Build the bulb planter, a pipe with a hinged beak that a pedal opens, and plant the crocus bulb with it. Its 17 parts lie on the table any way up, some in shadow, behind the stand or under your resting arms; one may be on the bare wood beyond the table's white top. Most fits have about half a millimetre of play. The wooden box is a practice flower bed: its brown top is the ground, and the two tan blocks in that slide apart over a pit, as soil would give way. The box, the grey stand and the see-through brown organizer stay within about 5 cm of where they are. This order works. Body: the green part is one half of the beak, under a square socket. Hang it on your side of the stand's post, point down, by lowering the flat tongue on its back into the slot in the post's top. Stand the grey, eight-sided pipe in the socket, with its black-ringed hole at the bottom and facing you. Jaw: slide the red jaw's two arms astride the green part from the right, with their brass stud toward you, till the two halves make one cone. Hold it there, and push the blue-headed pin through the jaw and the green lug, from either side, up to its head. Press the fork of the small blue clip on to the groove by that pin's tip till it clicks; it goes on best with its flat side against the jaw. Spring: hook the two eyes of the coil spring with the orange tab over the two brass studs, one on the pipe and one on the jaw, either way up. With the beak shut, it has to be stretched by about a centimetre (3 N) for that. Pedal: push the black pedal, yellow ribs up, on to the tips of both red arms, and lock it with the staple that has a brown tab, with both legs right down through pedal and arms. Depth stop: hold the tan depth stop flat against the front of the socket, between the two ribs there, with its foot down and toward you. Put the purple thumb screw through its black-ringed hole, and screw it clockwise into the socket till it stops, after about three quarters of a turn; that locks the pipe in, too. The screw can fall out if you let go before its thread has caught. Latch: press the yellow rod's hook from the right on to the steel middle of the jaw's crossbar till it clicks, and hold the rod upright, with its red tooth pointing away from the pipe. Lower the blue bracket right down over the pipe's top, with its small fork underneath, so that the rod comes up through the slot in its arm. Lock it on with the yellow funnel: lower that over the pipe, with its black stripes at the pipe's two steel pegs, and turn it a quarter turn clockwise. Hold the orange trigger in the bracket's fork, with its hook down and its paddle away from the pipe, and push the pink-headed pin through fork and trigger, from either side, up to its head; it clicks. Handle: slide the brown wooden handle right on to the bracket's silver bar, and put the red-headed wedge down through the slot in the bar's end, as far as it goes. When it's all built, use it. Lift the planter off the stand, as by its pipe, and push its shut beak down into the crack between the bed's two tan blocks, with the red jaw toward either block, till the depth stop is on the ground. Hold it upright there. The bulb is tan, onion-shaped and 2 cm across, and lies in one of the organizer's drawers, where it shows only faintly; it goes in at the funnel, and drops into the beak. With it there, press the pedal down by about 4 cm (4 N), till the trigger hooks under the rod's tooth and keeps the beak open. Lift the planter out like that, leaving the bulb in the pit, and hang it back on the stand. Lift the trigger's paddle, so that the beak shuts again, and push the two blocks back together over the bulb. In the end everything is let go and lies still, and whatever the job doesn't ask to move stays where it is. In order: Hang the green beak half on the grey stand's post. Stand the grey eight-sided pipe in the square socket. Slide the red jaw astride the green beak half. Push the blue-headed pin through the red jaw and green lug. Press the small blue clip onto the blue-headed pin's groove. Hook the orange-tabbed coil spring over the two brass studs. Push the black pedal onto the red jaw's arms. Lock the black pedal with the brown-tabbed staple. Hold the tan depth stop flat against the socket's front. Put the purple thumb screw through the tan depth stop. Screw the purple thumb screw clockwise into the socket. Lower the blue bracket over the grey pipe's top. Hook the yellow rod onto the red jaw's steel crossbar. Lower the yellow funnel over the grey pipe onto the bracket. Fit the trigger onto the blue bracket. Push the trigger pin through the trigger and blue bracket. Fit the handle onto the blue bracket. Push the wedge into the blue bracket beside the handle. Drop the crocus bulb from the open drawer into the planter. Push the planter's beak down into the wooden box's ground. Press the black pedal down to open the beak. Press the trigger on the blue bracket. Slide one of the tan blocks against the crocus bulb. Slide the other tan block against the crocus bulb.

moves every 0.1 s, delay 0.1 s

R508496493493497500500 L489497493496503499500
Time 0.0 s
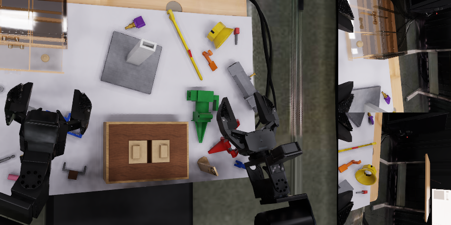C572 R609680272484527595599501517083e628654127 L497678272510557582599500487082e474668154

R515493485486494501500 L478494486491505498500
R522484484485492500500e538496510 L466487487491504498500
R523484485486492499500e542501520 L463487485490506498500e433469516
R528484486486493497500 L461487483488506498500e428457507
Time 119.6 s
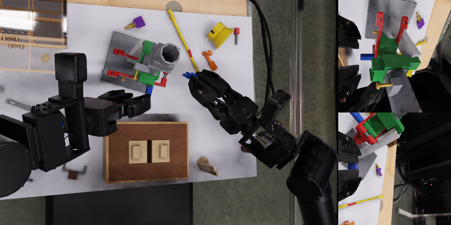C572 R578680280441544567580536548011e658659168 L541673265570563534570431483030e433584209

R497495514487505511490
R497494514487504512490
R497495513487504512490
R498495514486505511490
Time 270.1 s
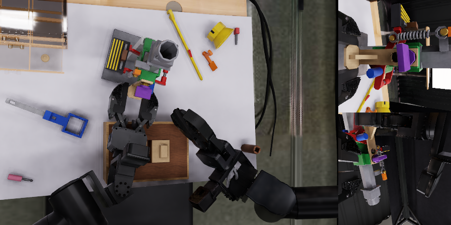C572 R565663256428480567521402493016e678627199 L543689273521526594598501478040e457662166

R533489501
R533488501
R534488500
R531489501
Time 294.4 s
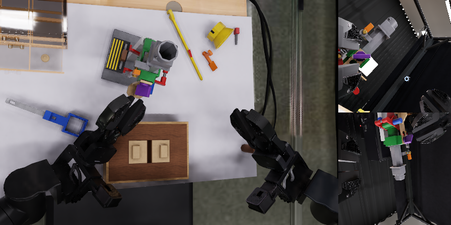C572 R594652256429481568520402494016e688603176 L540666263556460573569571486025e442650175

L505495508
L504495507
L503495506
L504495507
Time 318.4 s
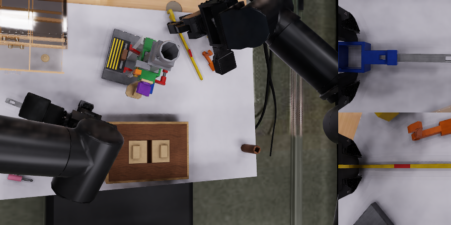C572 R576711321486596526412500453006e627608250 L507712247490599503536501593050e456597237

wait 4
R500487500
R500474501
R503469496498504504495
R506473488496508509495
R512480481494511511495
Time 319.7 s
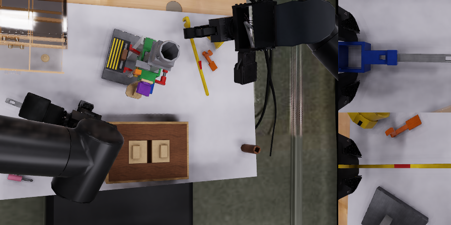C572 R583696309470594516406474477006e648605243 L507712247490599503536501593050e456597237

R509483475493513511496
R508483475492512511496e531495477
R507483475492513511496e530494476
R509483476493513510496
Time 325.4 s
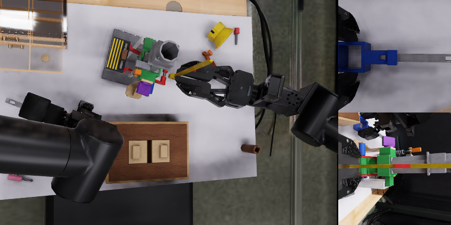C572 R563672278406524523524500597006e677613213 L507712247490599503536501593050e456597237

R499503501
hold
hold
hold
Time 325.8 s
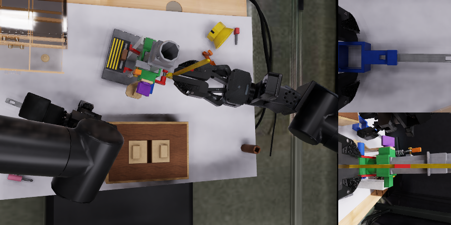C572 R563673278406524523523500597006e676613214 L507712247490599503536501593050e456597237

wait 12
R501501500
hold
hold
hold
hold
hold
R500500499499500501495
R500500500
hold
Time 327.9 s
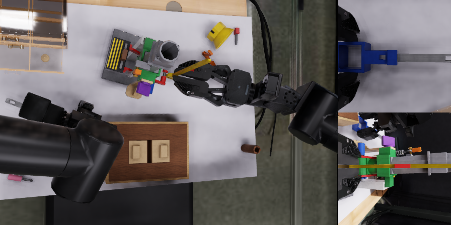C572 R563673278405524522523501597006e676613214 L507712247490599503536501593050e456597237

hold
hold
hold
R500501500
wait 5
R498500500
R496499500
R495499501
R494498501
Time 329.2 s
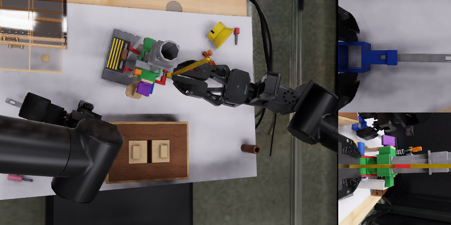C572 R562674278405524523523501597006e676614214 L507712247490599503536501593050e456597237

R496498501
R498498501
hold
hold
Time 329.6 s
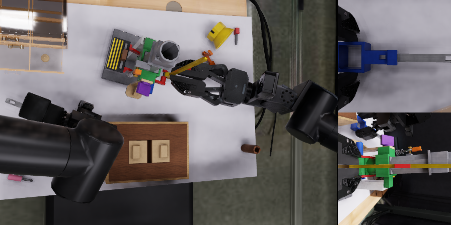C572 R561673278405524522523501597006e675614215 L507712247490599503536501593050e456597237

R497498501
R494498502500499500495
R492498502
R493499502
R496500501
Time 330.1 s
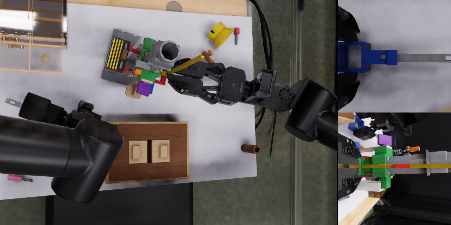C572 R559673279405523522523501597006e675614217 L507712247490599503536501593050e456597237

hold
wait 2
L500486500
L500473500
L510460505501494495490
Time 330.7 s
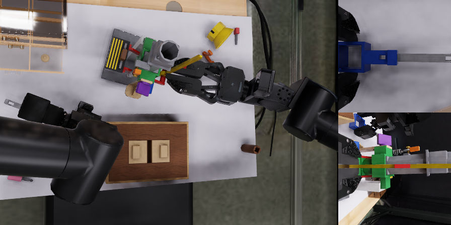C572 R559673279405524522523501597006e674614217 L507707246490599502535502593050e454595236

L519455507502489490490
L527452507502486487490
L530451505502486486490e487489487
L532452504502486486490e491487490
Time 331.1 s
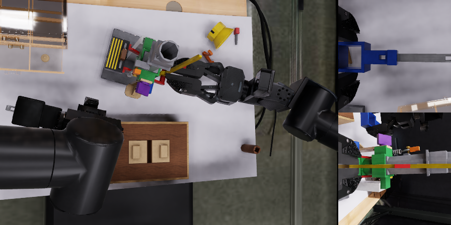C572 R558673279405524522523501597006e674614217 L515690247505600502518497598050e448591231

L532452505502486486490
L532454505502486486490
L532456504502486485490
L531458504502486486490
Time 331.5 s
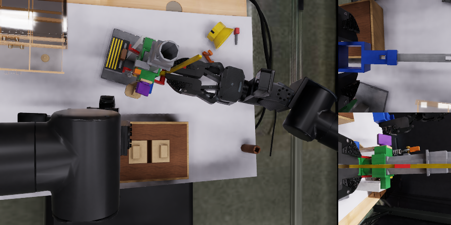C572 R558673279405524522523501597006e674614217 L528672248523597507497493600050e446587227

L531460504502486486490e496482491
L529463505501485487490e497483491
L526466507500484488490
L525469509500484488490
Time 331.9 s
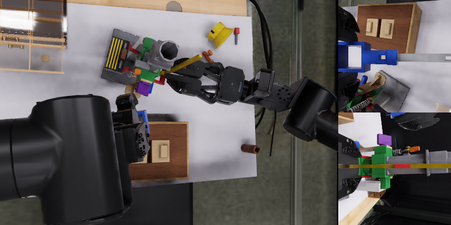C572 R558673279405524522523501597006e674614217 L540657249539591515474495597050e444582224

L524471510500484488490
L522473510498484489490
L521474511497484490490
L520474513497483490490
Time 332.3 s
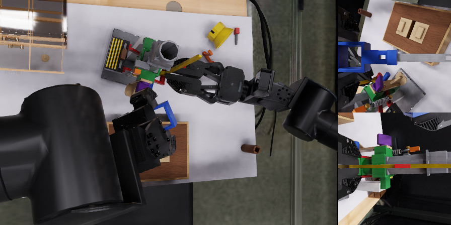C572 R558673279405524522523501597006e674614217 L550646253548584524453502588050e444579223

L519474512496483490490
L517475512495483491490
L516475512495483492490
L514476512495483493490
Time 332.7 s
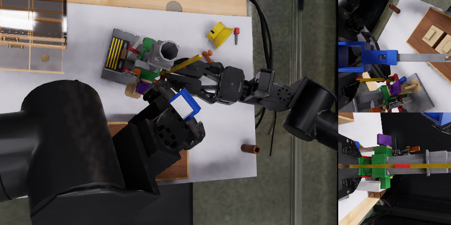C572 R558673279405524522523501597006e674614217 L557636258552579531433515573050e444577223

L512476511495483493490
L510478512495483494490
L509479512494483494490e505499505
L507482513494483494490e506500506
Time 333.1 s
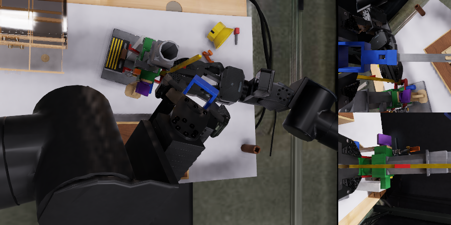C572 R558673279405524522523501597006e674614217 L560627263550578538419527553050e446575224

L506484515493483494490
L504487515493483496490
L502488516493483496490
L500490517492483497490
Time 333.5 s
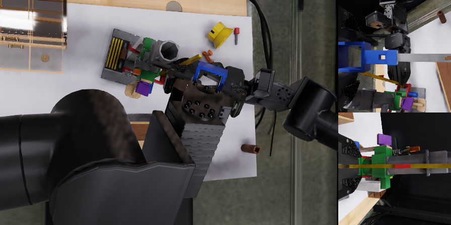C572 R558673279405524522523501597006e674614217 L562622270546578542411537528050e449574226

L499492518492482497490
L498493517493482498490
L496494515492483499490
L496494512492483499490
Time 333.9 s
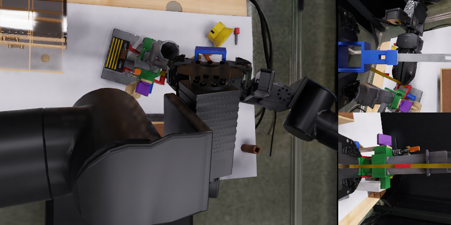C572 R558673279405524522523501597006e674614217 L560620276537582543409541500050e453572228

L495493511492482499490
L495494507492483500490e513496508
L494494507492483500490e514497509
L495496505491483500490
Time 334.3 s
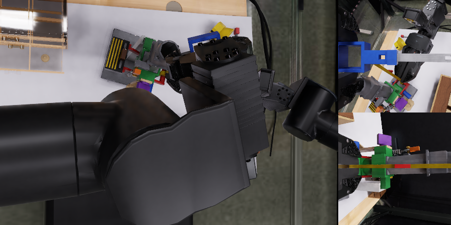C572 R558673279405524522523501597006e674614217 L557618280527587541413540472050e458570231

L494498504491483500490
L494498504491483501490
L493498503491483501490
L493499503491483501490
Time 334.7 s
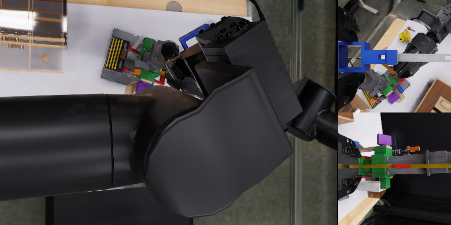C572 R558673279405524522523501597006e674614217 L554618282516593534423533446050e464567234

L493500502491483501490
L493501501491483501490
L492502500491483501490
L492502499491483501490
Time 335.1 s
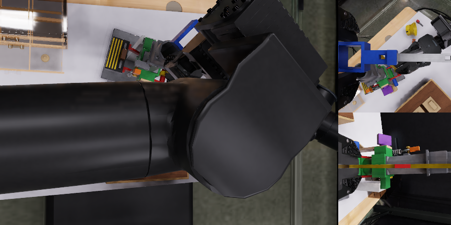C572 R558673279405524522523501597006e674614217 L550619282508597525438524425050e469565235

L492502499491482501490
L493503498491482500490
L493504498491483500490
L493505497491483501490
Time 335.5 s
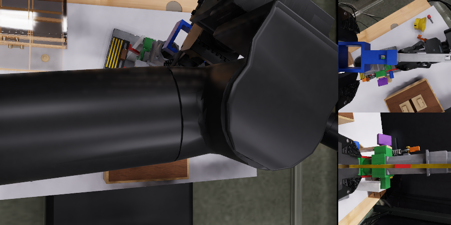C572 R558673279405524522523501597006e674614217 L547620281503599513459513410050e474564237

L493506496491483501490
L496506497494489500490
L499507499497495500490e504494498
L500508499e503494498
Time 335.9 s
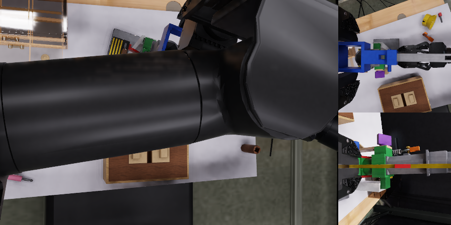C572 R558673279405524522523501597006e674614217 L545623280502600505474505403050e477563238

L499506500
L500506500500499500490
L500506499
L500504499
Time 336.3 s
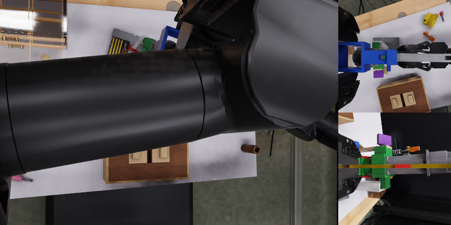C572 R558673279405524522523501597006e674614217 L545625280501600504476505403050e478563238

hold
hold
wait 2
R500500500502501499496
R500500499505502498496
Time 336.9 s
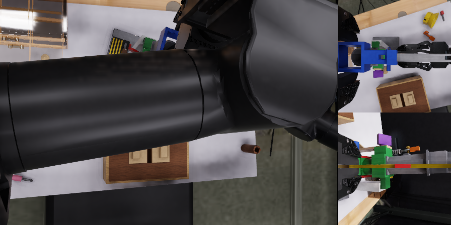C572 R558673279405524522523500597006e674614217 L545625280501600504476504403050e478563238

R501500498503501499496
hold
hold
hold
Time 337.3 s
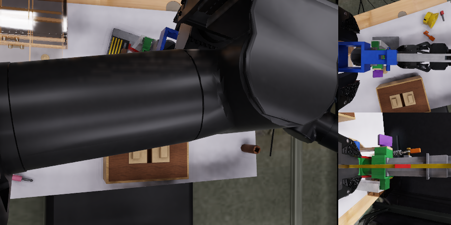C572 R558672279406524524524497597006e675614217 L545625280501600504476504403050e478563238

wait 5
L500503501
L500506501
L499506500
L499503500
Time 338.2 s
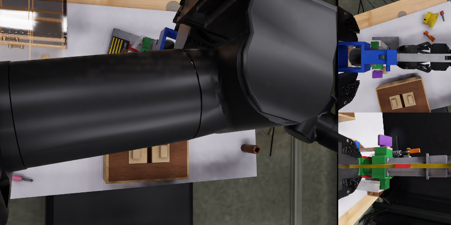C572 R558672279406524524524497597006e675614216 L545627280501600504475504403050e478564238

hold
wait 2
L499500501500500499490
L497500501
hold
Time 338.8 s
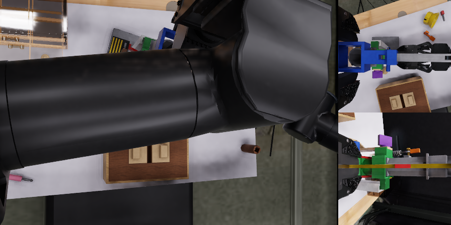C572 R558672279406524524524497597006e675614216 L544627281502600504476505403050e477564238

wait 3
L501502500
L501503500
L500505500500500499490
L500505500
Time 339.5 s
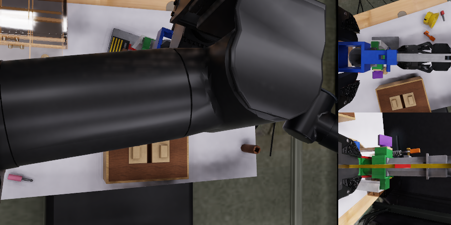C572 R558672279406524524524497597006e675614216 L544628281503600505475505403050e476565238

L500505500
L501505499
L500503499
hold
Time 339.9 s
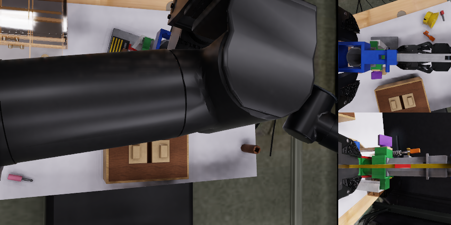C572 R558672279406524524524497597006e675614216 L544630280503600504475505403050e476566239

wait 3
R499500500
R499500501500500499495
hold
hold
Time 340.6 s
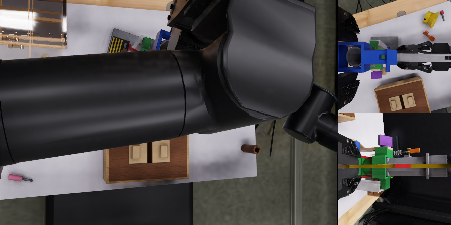C572 R558673279406524524524497597006e675614216 L544630280503600504476505403050e476566239

hold
hold
hold
hold
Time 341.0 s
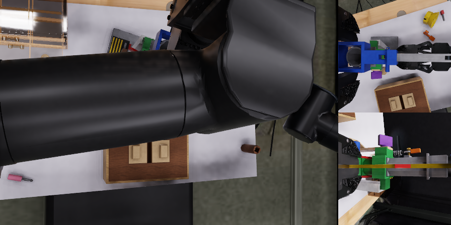C572 R558673279406525524524497597006e675614216 L544630280503600504476505403050e476566239

L500502501
L500504501
L500506500
L500506500
L500506500
L500505500
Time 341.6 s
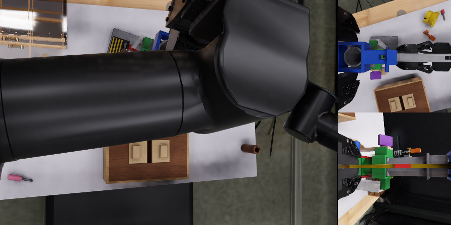C572 R558673279406525524524497597006e675614216 L544632281503600504476505403050e476567239

L500503500
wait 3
L500500500500500501490
L500499500
hold
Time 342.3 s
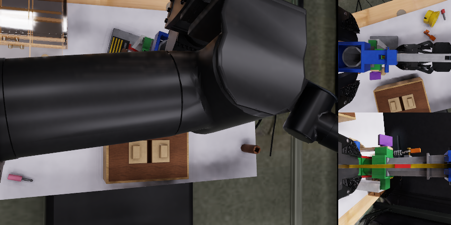C572 R558673279406525524524497597006e675614216 L545633281503600504476505403050e476568240

hold
hold
hold
hold
hold
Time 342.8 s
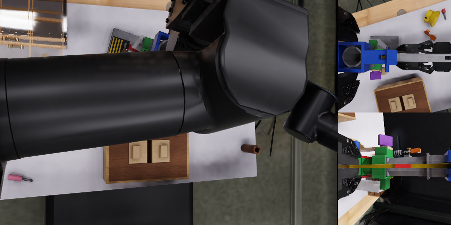C572 R558673279406525524524497597006e675614216 L544633280502600504476505403050e476568240

L500502500
L500504500
L501505501
L500506500
L500504500
L500503500
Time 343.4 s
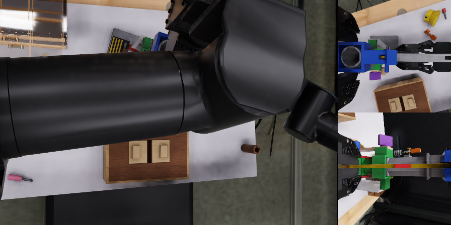C572 R558673279406525524524497597006e675614216 L545634281502600504476505403050e476568240

hold
hold
hold
hold
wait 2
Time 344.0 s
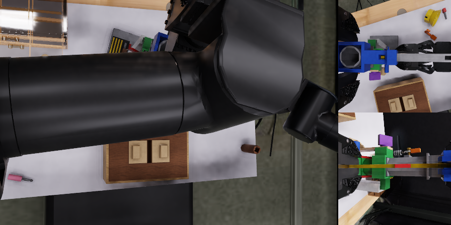C572 R558673279406525524524497597006e675614216 L545635281502600504476505403050e476569240

hold
L500504500
L500508501
L500509501
L500505500
L500505500
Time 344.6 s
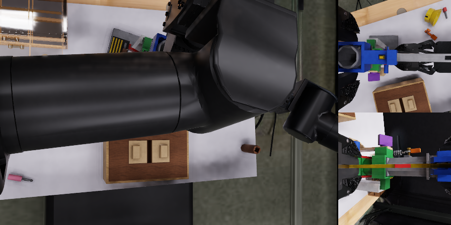C572 R558673279406525524524497597006e675614216 L545637281502600504476505403050e476570241

L500507500
L500508500
L500507500
L500505500
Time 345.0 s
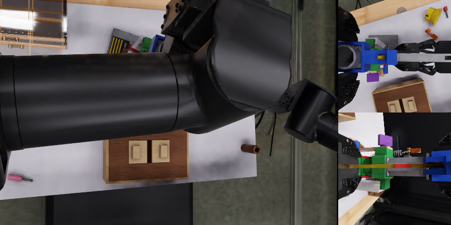C572 R558673279406525524524497597006e675614216 L545639281502600505476505403050e476571241

L500502500
hold
hold
R500500500500500500516
R500500500500500500516
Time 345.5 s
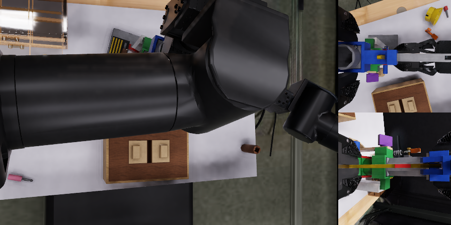C572 R558673279406525524524497597007e675614216 L545640281502600505476505403050e476571241

R500500500500500500514
R500500500500500500506
hold
hold
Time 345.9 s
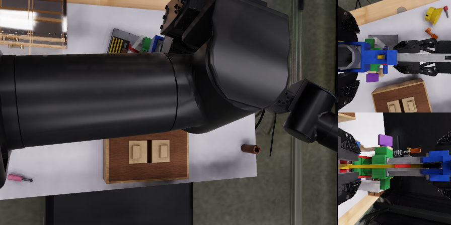C572 R558673279406525524524497597020e675613216 L545640281502600505476505403050e476571241

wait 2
R508497498
R515495496
R511496497
R508497496
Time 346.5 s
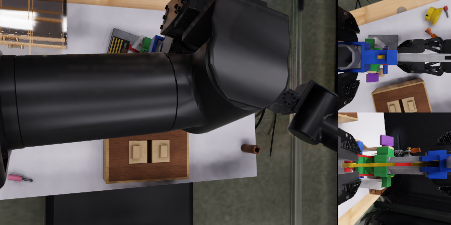C572 R562672279406525524524497597020e677612213 L545640281502600505476505403050e476571241

R508496495
R510497496
R507497496
R506497496
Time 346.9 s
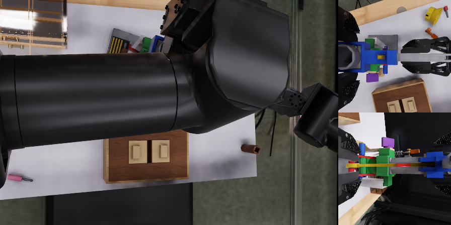C572 R566671277406525524524497597020e678612211 L545640281502600505476505403050e476571241

R506497496
R506497497
R505497497
R502498498
